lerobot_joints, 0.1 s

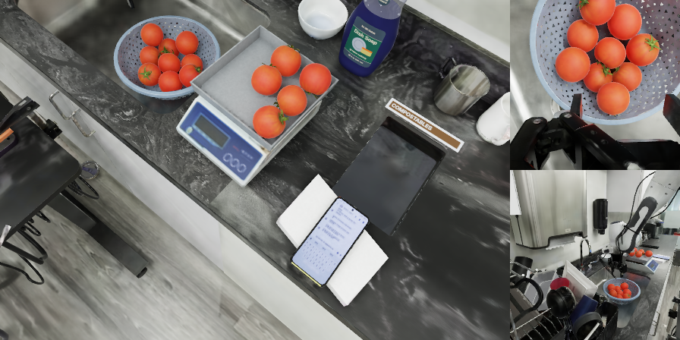R joints -8 26 -3 -126 -14 152 -71, 545 -122 67, -1 -15 -99, -95 31 -4, 78. Camera 135 -717 672, 35 22 -91, 63 -78 6
{"j1.pos": -7.6, "j2.pos": 26.2, "j3.pos": -3.3, "j4.pos": -125.6, "j5.pos": -14.2, "j6.pos": 151.8, "j7.pos": -70.9, "grip.pos": 89}

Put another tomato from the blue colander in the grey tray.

{"j1.pos": -3.7, "j2.pos": 28.9, "j3.pos": -4.3, "j4.pos": -125.5, "j5.pos": -16.8, "j6.pos": 154.2, "j7.pos": -66.7, "grip.pos": 89}
